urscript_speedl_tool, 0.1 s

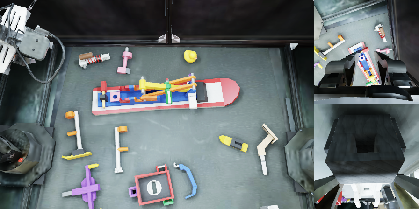R 213 822 -94, -61 79 -7, 9 -2 -100, 60. L -338 563 353, 13 97 20, 31 -23 92, 29. Camera 849, -4 94 35, 100 4 0

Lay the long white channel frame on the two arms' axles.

speedl(in_tool([0.005, -0.003, 0.008, 0.00, 0.00, 0.00]), a=5) # right
rq_move(2) # right
speedl(in_tool([0.000, 0.000, 0.000, 0.00, 0.00, 0.00]), a=5) # left
rq_move(132) # left
